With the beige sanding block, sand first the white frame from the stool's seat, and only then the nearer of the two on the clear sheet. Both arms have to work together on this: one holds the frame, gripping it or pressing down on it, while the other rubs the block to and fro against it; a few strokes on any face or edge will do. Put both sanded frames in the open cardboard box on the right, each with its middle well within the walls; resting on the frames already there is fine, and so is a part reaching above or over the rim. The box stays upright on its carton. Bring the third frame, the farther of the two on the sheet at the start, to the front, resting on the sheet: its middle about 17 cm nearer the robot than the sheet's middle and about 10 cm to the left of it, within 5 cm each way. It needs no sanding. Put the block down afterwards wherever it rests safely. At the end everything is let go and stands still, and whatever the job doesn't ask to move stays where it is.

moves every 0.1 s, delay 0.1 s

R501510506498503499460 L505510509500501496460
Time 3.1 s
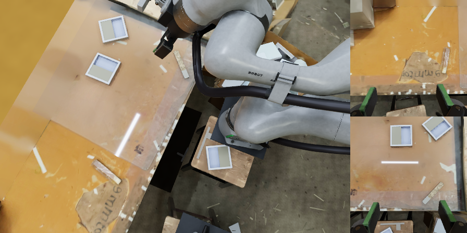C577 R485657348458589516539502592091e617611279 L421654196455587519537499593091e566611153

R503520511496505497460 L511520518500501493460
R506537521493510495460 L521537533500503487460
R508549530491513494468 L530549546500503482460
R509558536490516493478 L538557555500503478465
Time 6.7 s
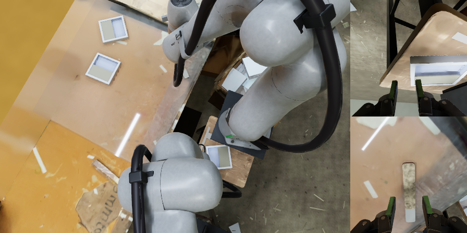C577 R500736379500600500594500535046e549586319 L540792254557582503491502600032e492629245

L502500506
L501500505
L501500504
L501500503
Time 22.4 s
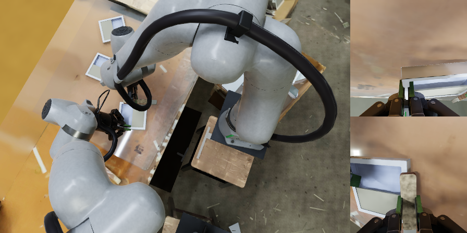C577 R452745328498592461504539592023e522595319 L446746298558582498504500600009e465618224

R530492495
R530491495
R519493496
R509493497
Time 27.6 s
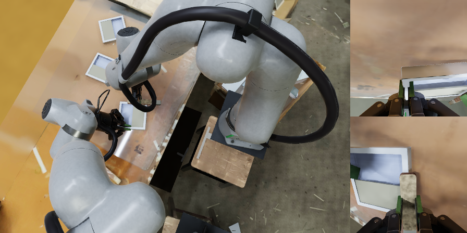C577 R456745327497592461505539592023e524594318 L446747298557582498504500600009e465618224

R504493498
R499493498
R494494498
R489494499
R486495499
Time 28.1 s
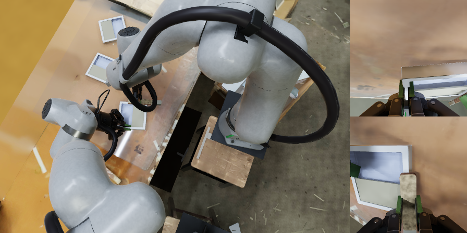C577 R456745327497592461504539592023e524594318 L446747298557582498504500600009e465618224

R485498498
R491500497
R492500497499500497490
R493499498499500497490
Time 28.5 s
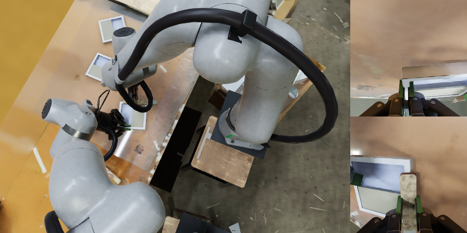C577 R452745327496592461503539592023e522595319 L446747298557582498504500600009e465618224

R492498498499500497490
R492498498499500497490
R493498498499500496490
R493497498499500496490
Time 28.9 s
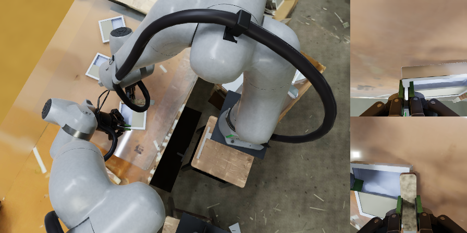C577 R448745327496592461503539592023e521596319 L446747298557582498504500600009e465618224

R495499497499500496490
R499499497499499496490
R502500496499499496490
R503502495499499496490
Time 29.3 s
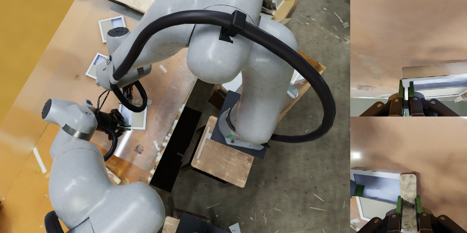C577 R446745328495592461503539592023e519596319 L446747298557582498504500600009e465618224

R504502495499499496490
R500500500500500500490
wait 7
R500490500 L501499500500500500524
R500479500 L501498500500500500524
R499470502500499500490 L501498500500500500523
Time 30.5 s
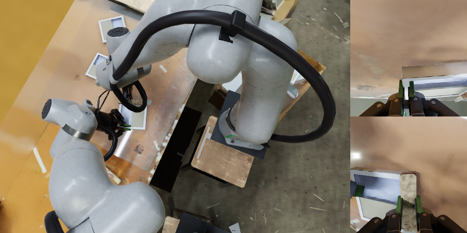C577 R445745328495592462503539592023e520596319 L446747298557582498504500600015e465618224

R500461504500498499490 L500498500500500500512
R496460516500492498490 L500489500
R492462529500486497490 L500479500
R482470549501478497490 L500467500500501501500
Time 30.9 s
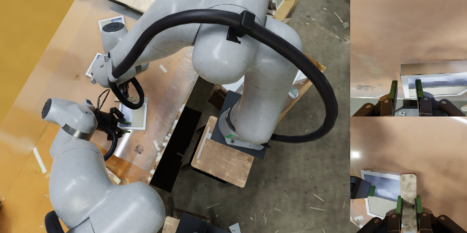C577 R442738329495592462498538592023e521595319 L445746299557582498504499600032e465617224

R475480564501471496490 L500456500499503502500
R465491573502465496490 L498458503499511507500
R457501577502461495490 L494464505500517512500
R450507572503459495490 L490476511502526518500
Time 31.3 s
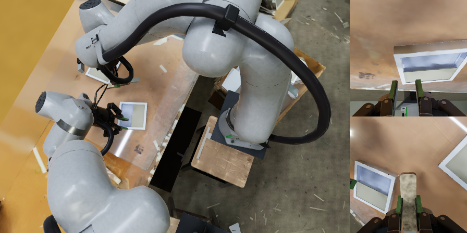C577 R433731345505593464471536589023e517600324 L444736301554584497510498599032e468614223

R446508566503458495490 L487485515504533521500
R444507556503460495490 L483492520508539524500
R444504549504461496490 L480497523512542525500
R448502541504465496490 L479498525515543523500
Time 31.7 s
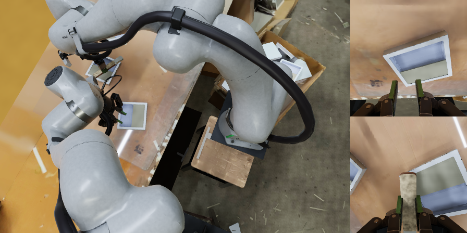C577 R417733361518594471438534570023e502617332 L441732308531594487541499591032e473612224

R452500536504468496490 L479499524517543522500
R459498530505474496490 L480500526520543520500
R463497528505478497490 L483500528521544518500
R469492525506484499490 L488502534523544515500
